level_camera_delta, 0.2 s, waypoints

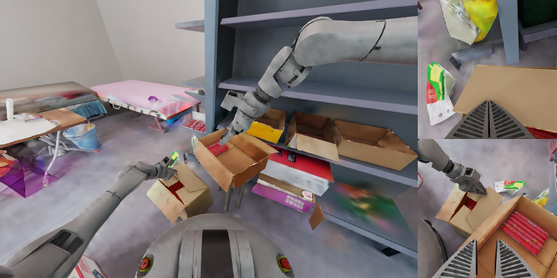R 62 333 462, -42 87 25, 32 -12 94, 29. L -229 696 588, 22 74 63, 80 24 -56, 0. Base. Camera 987, 0 58 81, 100 0 0

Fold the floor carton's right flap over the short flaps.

R500500500500500500501 L499503500 B500500500
